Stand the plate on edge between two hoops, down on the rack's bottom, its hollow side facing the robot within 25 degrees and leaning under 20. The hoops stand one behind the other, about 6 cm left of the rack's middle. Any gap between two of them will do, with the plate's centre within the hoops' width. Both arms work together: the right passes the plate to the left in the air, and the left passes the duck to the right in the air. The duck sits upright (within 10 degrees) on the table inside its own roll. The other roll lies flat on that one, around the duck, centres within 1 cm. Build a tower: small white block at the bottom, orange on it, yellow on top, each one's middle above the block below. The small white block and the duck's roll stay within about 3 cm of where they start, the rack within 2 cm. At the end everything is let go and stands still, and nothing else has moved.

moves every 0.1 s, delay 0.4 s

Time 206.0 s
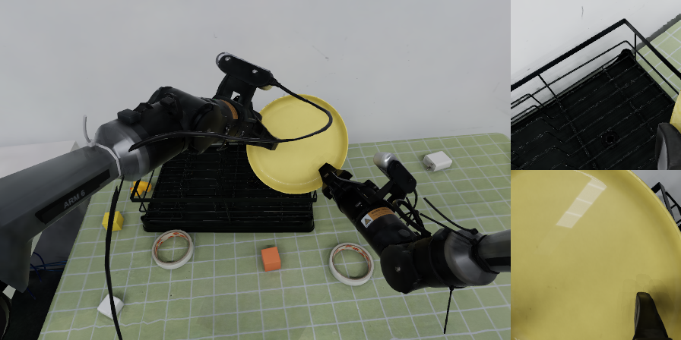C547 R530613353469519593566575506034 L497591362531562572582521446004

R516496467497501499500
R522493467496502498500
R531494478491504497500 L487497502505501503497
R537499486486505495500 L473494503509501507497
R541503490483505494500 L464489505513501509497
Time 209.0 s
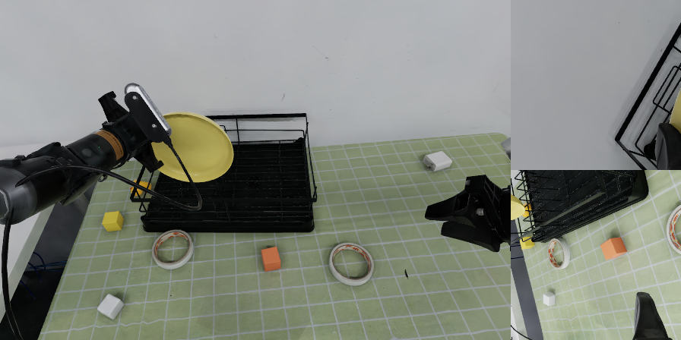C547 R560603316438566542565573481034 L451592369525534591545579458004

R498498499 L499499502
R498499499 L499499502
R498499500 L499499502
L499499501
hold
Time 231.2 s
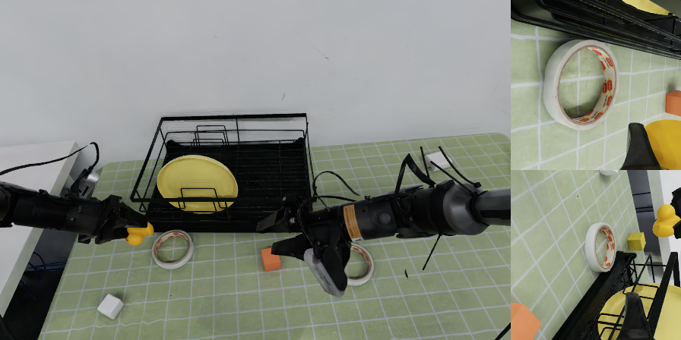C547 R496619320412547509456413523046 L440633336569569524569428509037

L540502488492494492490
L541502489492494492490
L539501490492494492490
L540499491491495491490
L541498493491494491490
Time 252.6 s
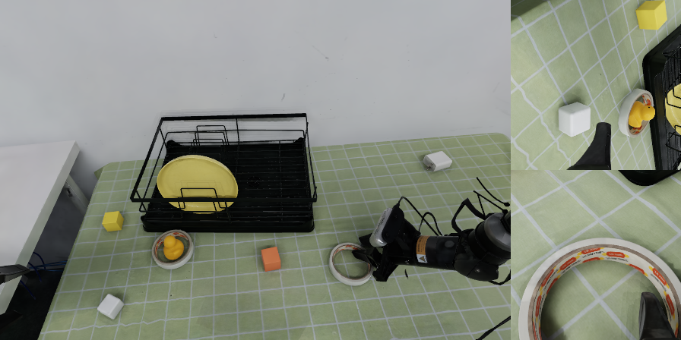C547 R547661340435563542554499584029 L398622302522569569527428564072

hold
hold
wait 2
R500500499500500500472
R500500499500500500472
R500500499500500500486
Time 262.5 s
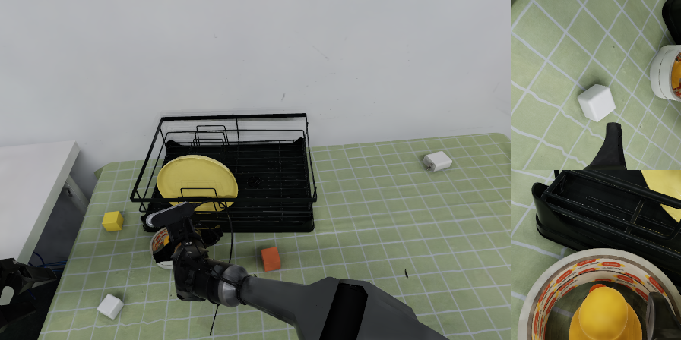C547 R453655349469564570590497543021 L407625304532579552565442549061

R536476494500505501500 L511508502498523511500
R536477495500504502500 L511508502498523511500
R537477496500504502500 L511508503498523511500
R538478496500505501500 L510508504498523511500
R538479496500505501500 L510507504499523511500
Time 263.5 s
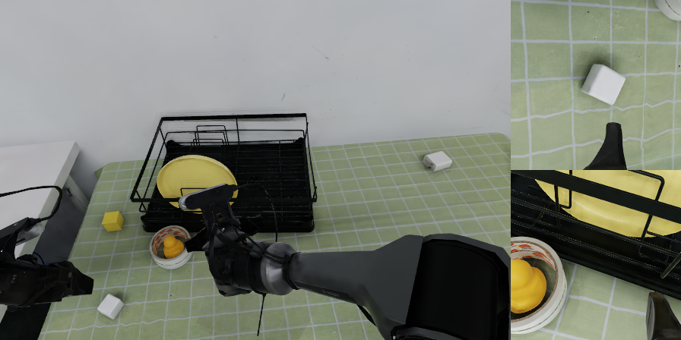C547 R479635341478567571594496533021 L419631305533591524594467498061

R540485495500504501500 L511506507500524510500
R540486494500504501500 L511506507501524510500
R541487494499505501500 L511506507501524509500
R540487494499505501500 L511506508501524509500
R541488493499505501500 L511506509501524509500
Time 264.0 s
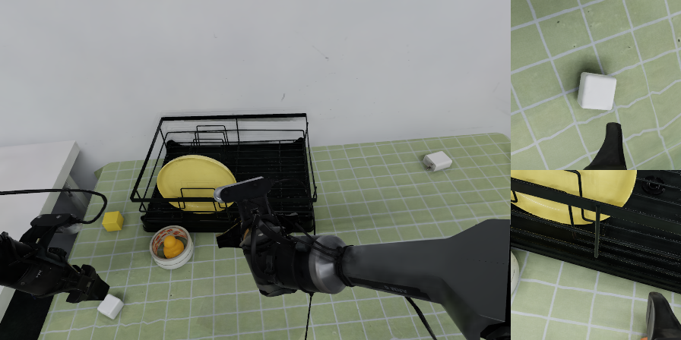C547 R496629338483569571596496527021 L425633306527595512592478467061

R541490493499505501500 L512506509502524509500
R542491493499505501500 L512506510502524509500
R542492493499505500500 L513505510502524509500
R542493493499505500500 L514505511502524509500
R541494492499505500500 L514505511502524508500
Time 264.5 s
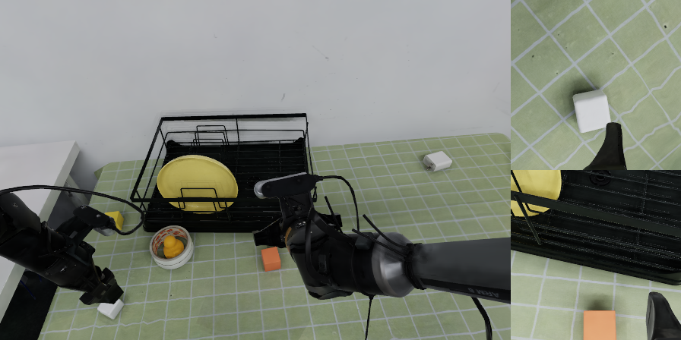C547 R513625335488570570598496521021 L430635307520598504577487438061

R542495492499505500500 L515505512503524508500
R542496491499505500500 L515505512503524508500
R542497491499505501500 L517505513503525508500
R542498491499505500500 L517505513503525508500
R542499492499505500500 L519504514503525508500
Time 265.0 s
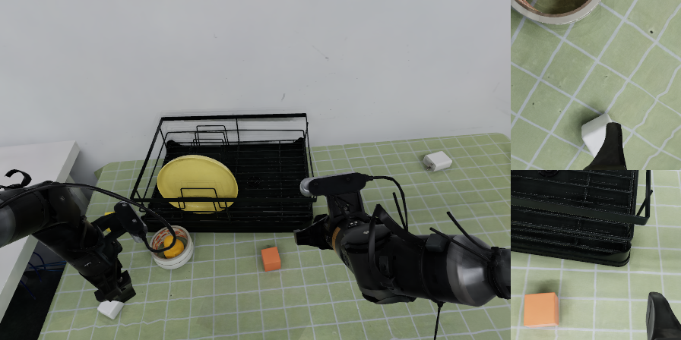C547 R531622331494571570599495514021 L436638310510599500554495416061

R542500492499504500500 L519504514503524507500
R542501491499504500500 L521504514504524507500
R541501491499504499500 L522505514504525507500
R541502491499504499500 L523505514504525507500
R541503491499503499500 L523505514504525507500
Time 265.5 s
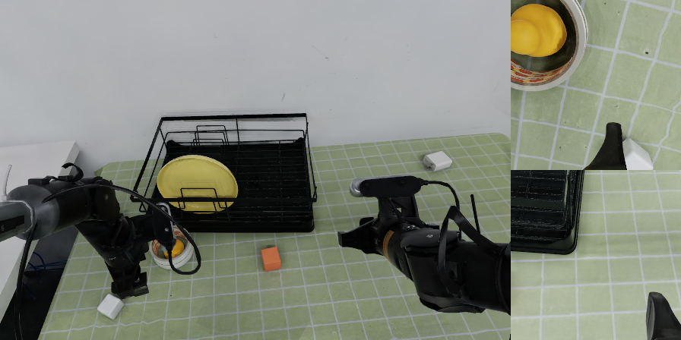C547 R549621327500573569600496505021 L442639313500600500522500403061

R541504491499503499500 L525504514504525506500
R541504491499503499500 L526504513504525506500
R526502494 L528504513505525506500
R512501497 L529504513505525506500
R503500500 L531504512505525506500
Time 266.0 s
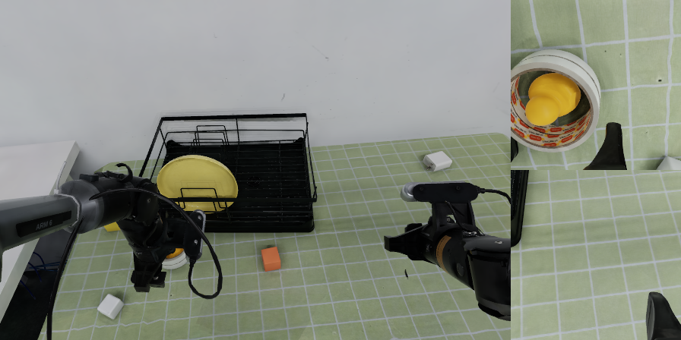C547 R567623323505574567600495498021 L451642318493600505489504401061

L532504512505525506500
L533504511505525506500
L534504510505525506500
L535504509505525505500
L537504508505526505500
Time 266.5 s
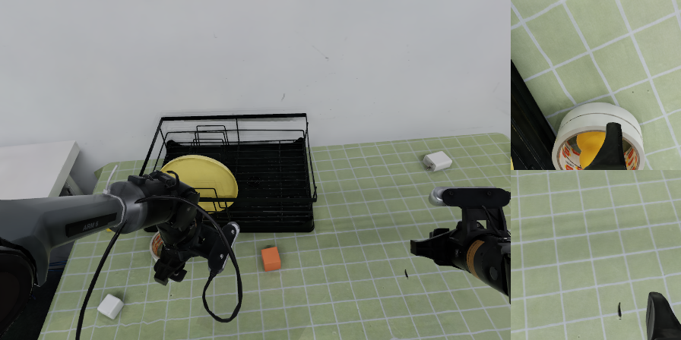C547 R573623322507574566600495496021 L461643322487598513456506411061

L538505507505526505500
L539505506506525505500
L540504505506525505500
L541504503506525505500
L539504502505524505500
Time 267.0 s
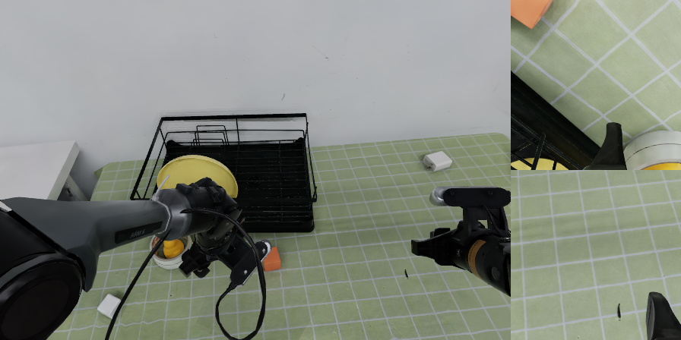C547 R573623322506574567600495496021 L474645325486596522428505431061

L535504501505521504500
L530503500504518503500
L520502500503512501500
L517501500503510501500
L516501500503509501500
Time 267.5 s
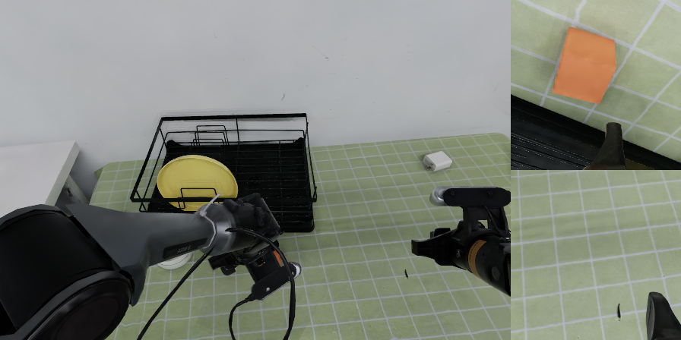C547 R573623322506574567600495496021 L488648327487594532409502458061

L517501500502510501500
L516501500502509501500
L515501500502508500500
L514501499502508500500
L514501499502508500500
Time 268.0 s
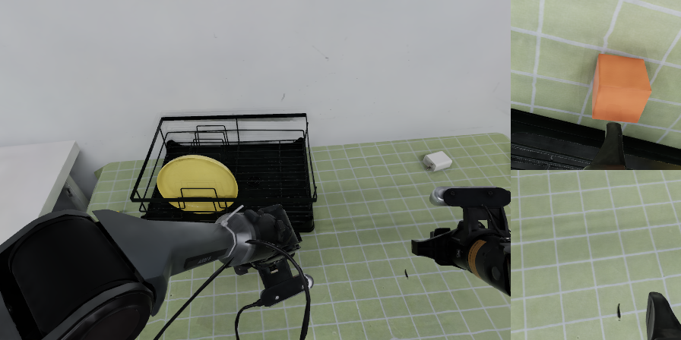C547 R573623322506574567600495496021 L494648327489593536405500470061

L513501499502507501500
L510501500502505500500
L508500500501503500500
L505500500
L505500500
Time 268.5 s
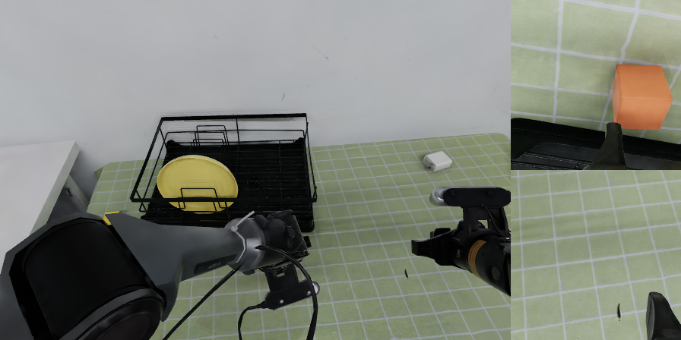C547 R573623322506574567600495496021 L497649326491592538402499478061

L505500500
L505500500
L504500500
L502500499
hold
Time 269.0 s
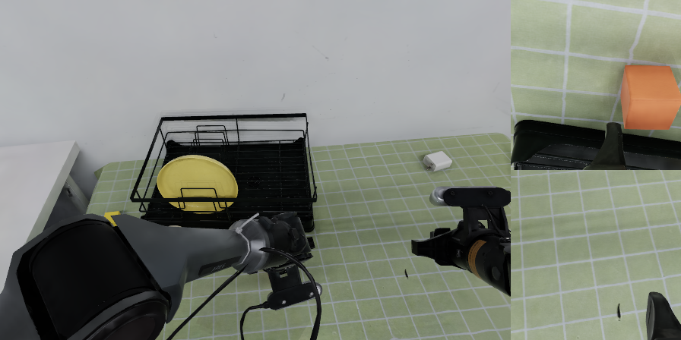C547 R573623322506574567600495496021 L498649327491592539402499479061

hold
L499511504
L498519508
L497523510
L497515508
L497511509
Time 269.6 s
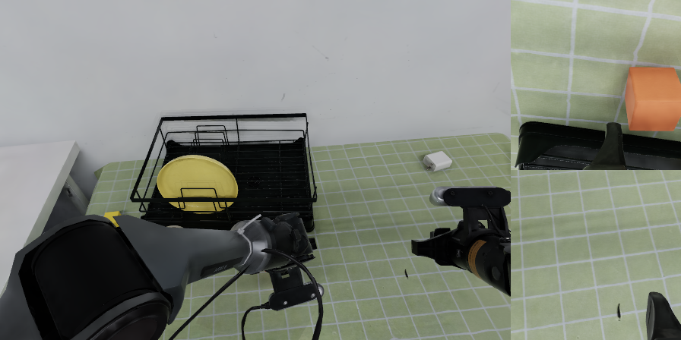C547 R573623322506574567600495496021 L499649327492592539402499481061

L497509509
L497510508
L496509507
L497508507
L497508507
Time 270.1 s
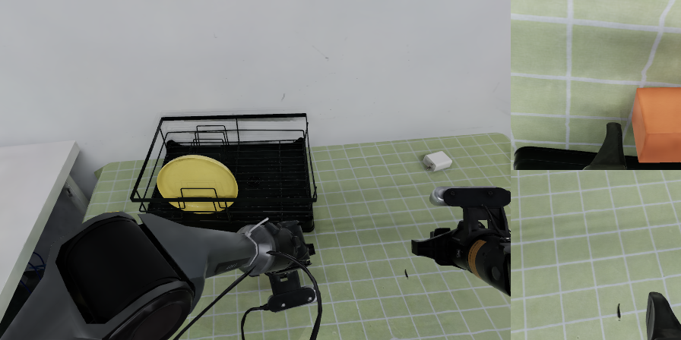C547 R573623322506574567600495496021 L499657329492592539401498483061

L497507507
L497507506
L497504505
L498502504
L498500503
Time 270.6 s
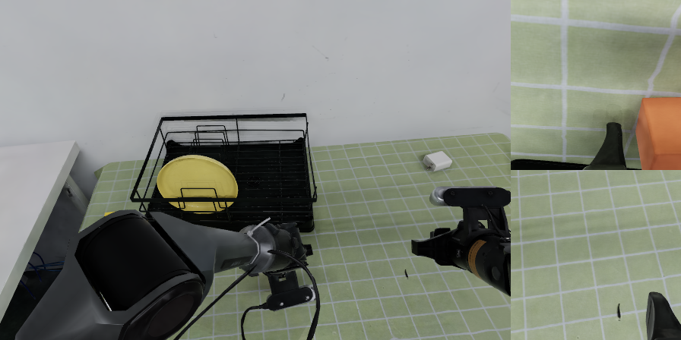C547 R573623322506574567600495496021 L498661330492592539401498483061

L498499503
L497499503
L497499503
L498499502
hold
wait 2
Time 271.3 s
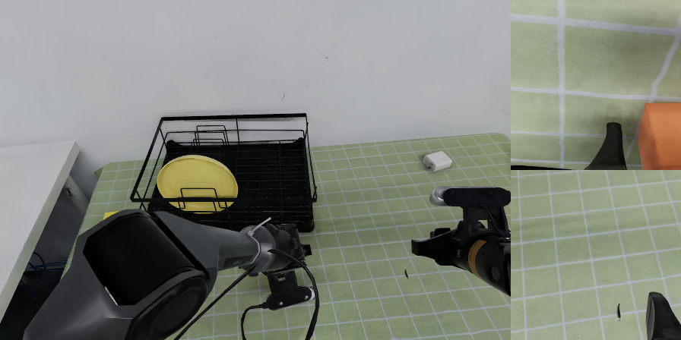C547 R573623322506574567600495496021 L498662331492592539402499482061

L500500501500500500461
L500500500500500500461
L500500500500500500476
L500500500500500500491
L500500500500500500491
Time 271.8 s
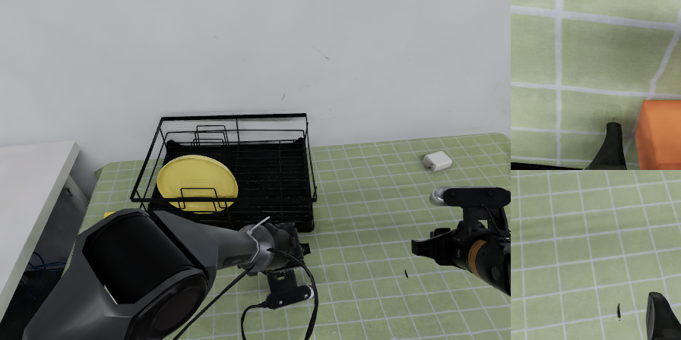C547 R573623322506574567600495496021 L498662332492592539402499481047

L500500500500500500491
L499487500
L499473500
L489468498500498501490
L478469497499495501490
L465480494498492502490
L456491490497491503490
L452497488497489504490
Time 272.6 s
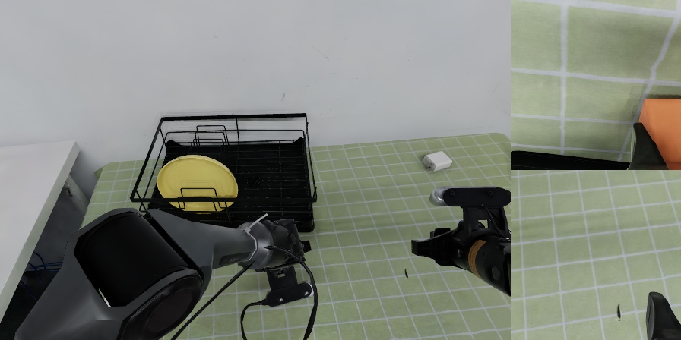C547 R573623322506574567600495496021 L498657332493591540402500482032

L451497488497489503490
L455496490498489502490
L455495490498489502490
L456496489499489502490
L458496489499489501490
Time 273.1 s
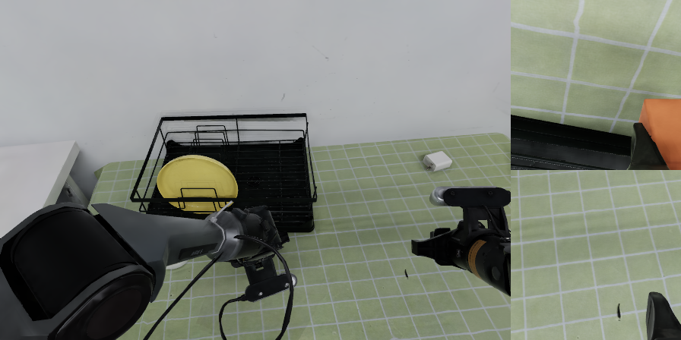C547 R573623322506574567600495496021 L483652330486592536405498470032

L458496488500488501490
L457496488500488500490
L459496488500488500490
L459497487500488500490
L458497486500487500490
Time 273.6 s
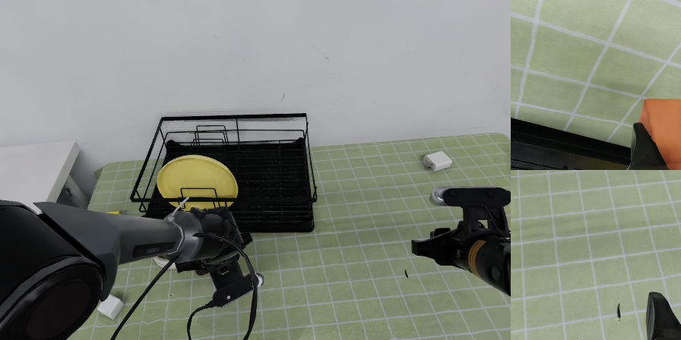C547 R573623322506574567600495496021 L465650325478592531411494455032

L460497486500487500490
L459497485500486500490
L459497484501486500490
L460497484501486500490
L460498483501485500490
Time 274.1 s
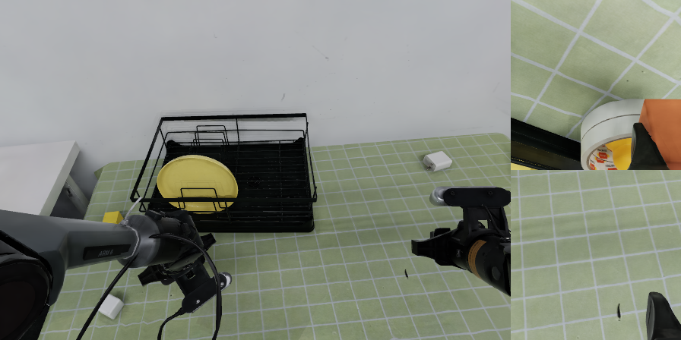C547 R573623322506574567600495496021 L449649321473592527421495439032

L460498482501484500490
L462498482501484499490
L466498483501485499490
L472499485501488499490
L477499487501490500490
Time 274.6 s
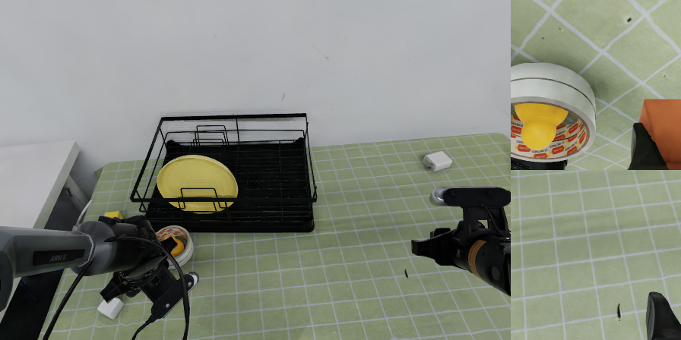C547 R573623322506574567600494496021 L433648314468592522436496424032

L483499490501492500490
L487502491501494500490
L490505492501495500490
L492506493501496500490
L493507493500497500490
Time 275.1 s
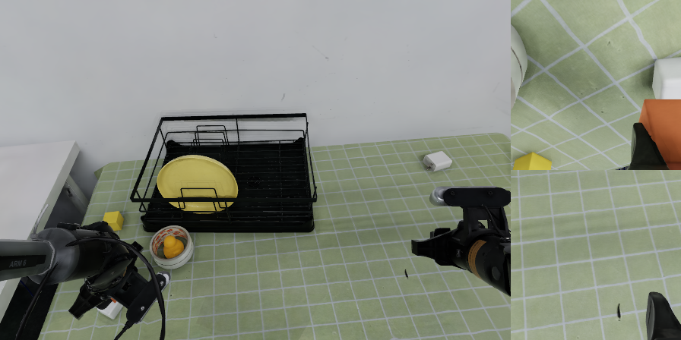C547 R573623322506574567600494496021 L421647310465592518450498413032

L493508492499497500490
L493510491498497500490
L494510491498497500490
L496508492
L498506493
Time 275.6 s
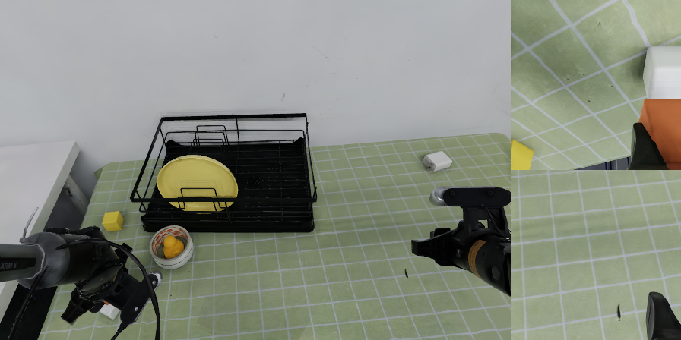C547 R573623322506574567600494496021 L418648309464591519455501411032

L499505493
L499504493
L499504492
L499504492
L500503494
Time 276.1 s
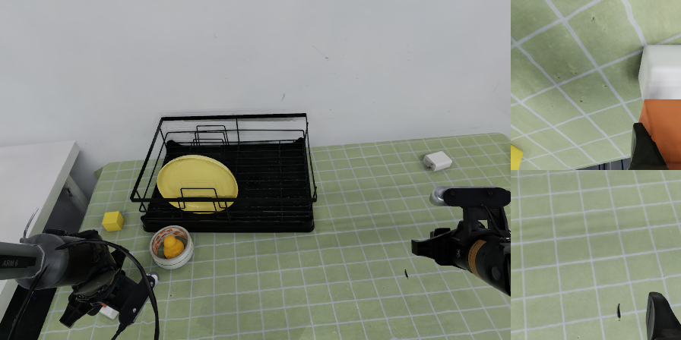C547 R573623322506574567600494496021 L417650309463591518457501410032

L500502497
hold
hold
hold
L500504500
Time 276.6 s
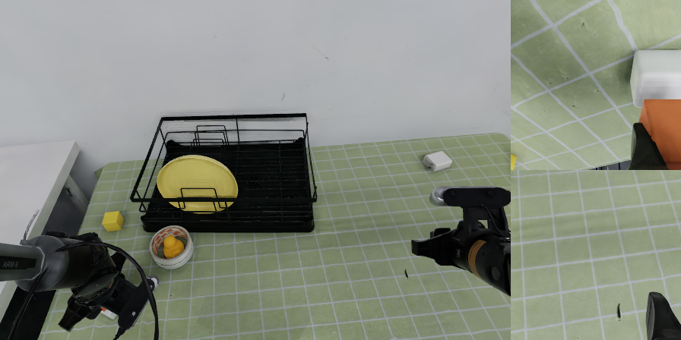C547 R573623322506574567600494496021 L417651307463592516457499409032

L500507500
L500509500
L501508501501499500490
L501508502
L501508502
L501506501
L501503501
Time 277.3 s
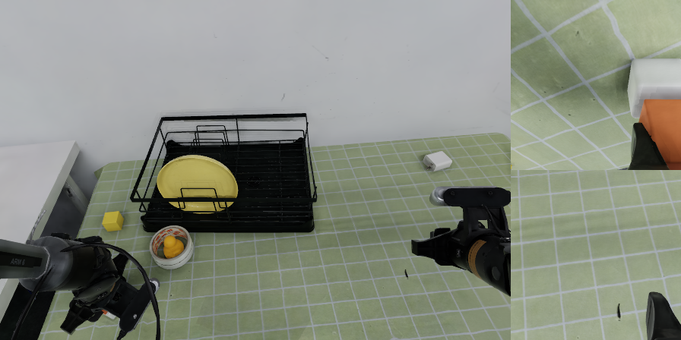C547 R573623322506574567600494496021 L417653306463592516458499409032

hold
hold
hold
L501500501501500500529
L501500501500500500529
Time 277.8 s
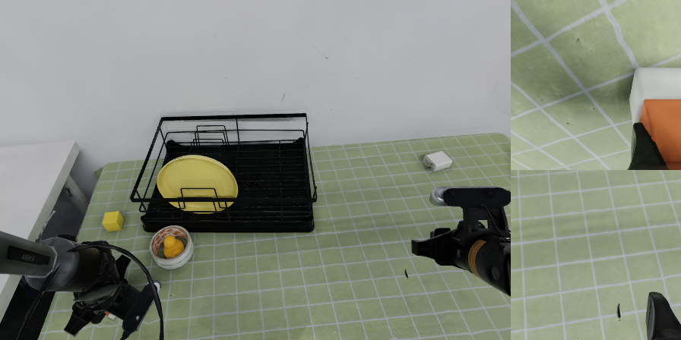C547 R573623322506574567600494496021 L416655306463592516459499409032

L501500500500500500519
hold
hold
hold
hold
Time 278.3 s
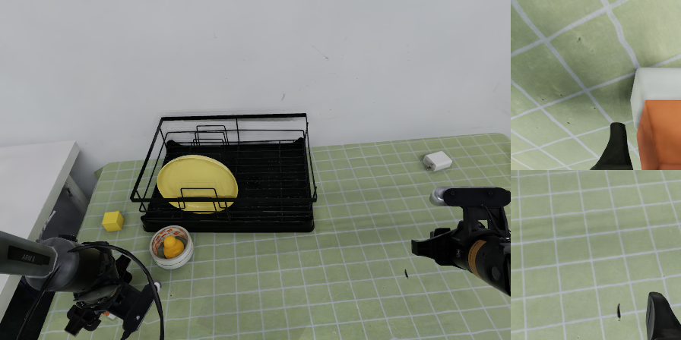C547 R573623322506574567600494496021 L417655307463591516459499409059

L502485499
L505472498
L505461502503497500500
L504457507505493499500
L501464516509487498500
L499472521511482497500
L497477523512479496500
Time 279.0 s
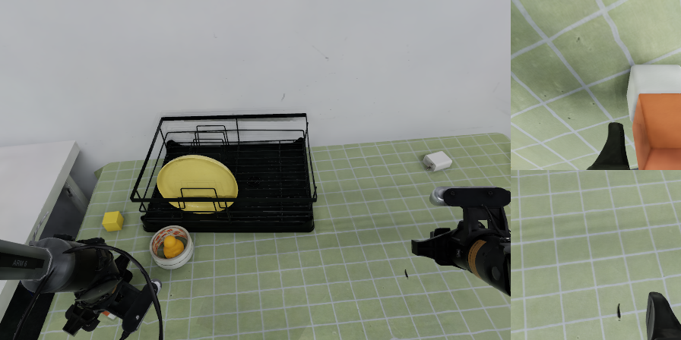C547 R573623322506574567600494496021 L418650306463592516459499409059

L496478524513478496500
L495480523513477495500
L494481523513476495500
L493482522513476494500
L493484521512476494500
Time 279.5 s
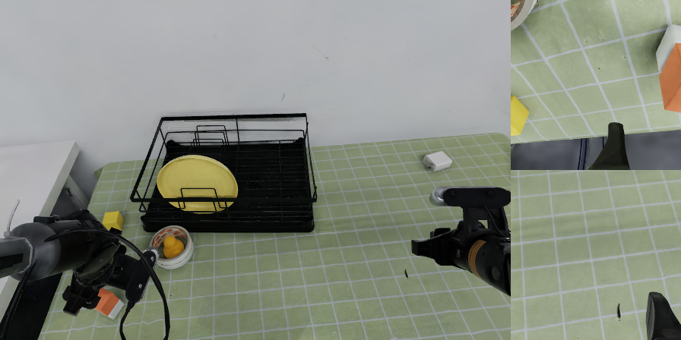C547 R573623322506574567600494496021 L419640314463591520478513403059

L493486520511476494500
L493486519511476494500
L493487518511476494500
L493487518510475493500
L493488518510475493500
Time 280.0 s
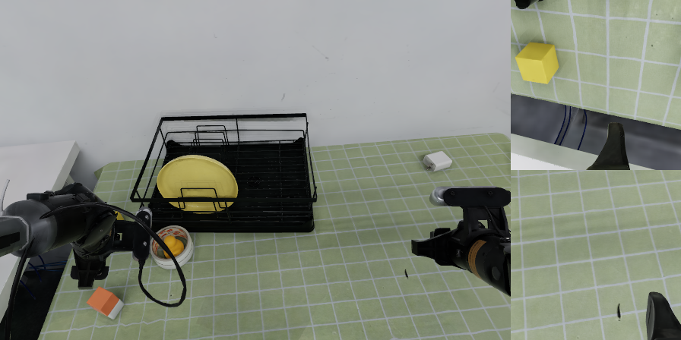C547 R573623322506574567600494496021 L418634323463589525509530405059

L493488518510475493500
L493489517510476493500
L493490516510476493500
L493491516510476492500
L493491515510475492500
